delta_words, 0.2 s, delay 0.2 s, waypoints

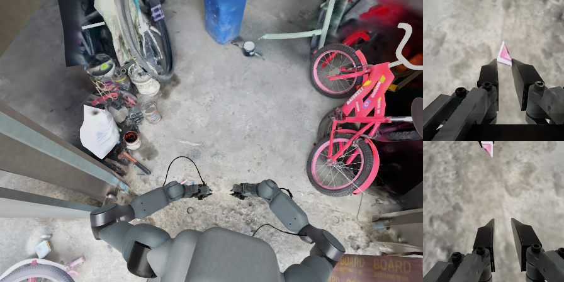R 119 1368 217, -56 83 8, 15 0 99, 19. L 2 1376 219, 66 74 9, 12 2 -99, 15. Camera 1454, 0 93 38, 100 0 0

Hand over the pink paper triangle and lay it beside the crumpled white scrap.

R right 9 up 1 away 3 tipnear 1 cw 7 open 1 L left 54 down 8 away 4 tipaway 1 ccw 6 close 3
